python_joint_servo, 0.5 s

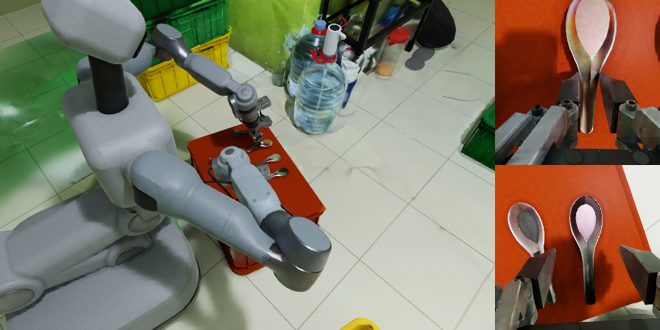R joints 14 29 -79 137 144 21 77, 279 -196 316, 19 -8 -98, -46 -89 -1, 58. L joints -13 -55 70 -94 -141 28 -62, 494 92 267, 21 -3 -98, -14 -99 1, 17. Camera -52 -659 1318, 33 51 -79, 84 -55 0
right.servo_j([0.249, 0.514, -1.374, 2.387, 2.515, 0.369, 1.336])
right.gripper.move(0.058)
left.servo_j([-0.223, -0.958, 1.214, -1.648, -2.454, 0.497, -1.091])
left.gripper.move(0.017)

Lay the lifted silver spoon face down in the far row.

right.servo_j([0.307, 0.539, -1.440, 2.379, 2.550, 0.398, 1.320])
left.servo_j([-0.241, -0.968, 1.266, -1.635, -2.453, 0.479, -1.054])
left.gripper.move(0.044)
